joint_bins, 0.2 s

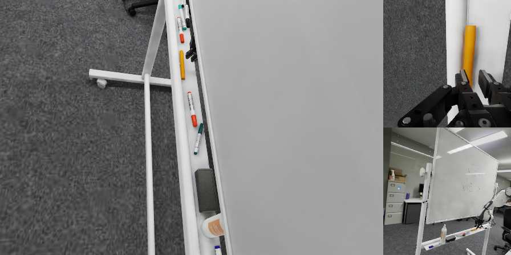R joints -25 19 17 -140 28 184 -127, 565 -118 74, 42 -2 -91, -91 2 -42, 22. Camera 838 514 708, -32 -45 -84, -95 10 31

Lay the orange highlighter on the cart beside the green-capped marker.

127 128 128 128 128 128 128 60
